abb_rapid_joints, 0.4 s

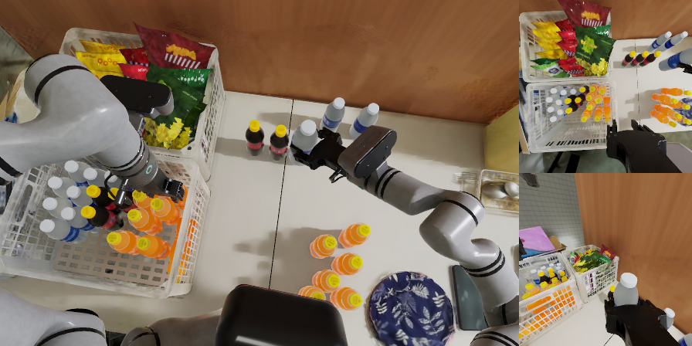R joints 37 84 -101 -109 -111 -57 177, 425 -26 321, 49 68 -54, 81 -59 -1, 53. L joints 49 26 17 94 32 84 -215, 247 217 401, -3 0 -100, -3 -100 0, 42. Camera 127 21 1008, 30 5 -95, 18 -98 0
T_ROB_R: MoveAbsJ [37.0,83.7,-101.1,-109.3,-111.5,-57.2,177.0], vmax, fine, tool0;
T_ROB_R: g_MoveTo 53.0;
T_ROB_L: MoveAbsJ [48.7,26.3,17.2,94.1,31.6,84.4,-214.5], vmax, fine, tool0;
T_ROB_L: g_MoveTo 41.8;

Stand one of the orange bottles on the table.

T_ROB_R: MoveAbsJ [33.0,83.0,-99.0,-109.3,-119.8,-56.6,184.1], vmax, fine, tool0;
T_ROB_R: g_MoveTo 12.5;
T_ROB_L: MoveAbsJ [50.1,20.8,19.4,101.9,33.8,80.7,-216.9], vmax, fine, tool0;
T_ROB_L: g_MoveTo 42.8;
